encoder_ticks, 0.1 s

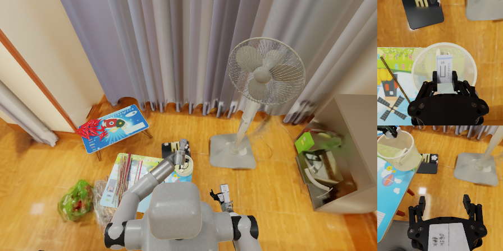R joints -57 15 1 -126 9 13 0, 264 -227 186, 81 13 -57, 16 -99 1, 70. L joints -40 2 60 -65 -90 44 61, 493 -18 137, 37 -7 -93, -16 -99 1, 26. Camera -103 -13 1482, 55 -4 -84, -5 -100 1
1396,2220,2055,609,2148,2199,2043,70,1589,2072,2730,1308,1021,2554,2740,26

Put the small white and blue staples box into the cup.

1396,2220,2055,609,2148,2199,2043,70,1588,2053,2763,1383,1063,2524,2667,15
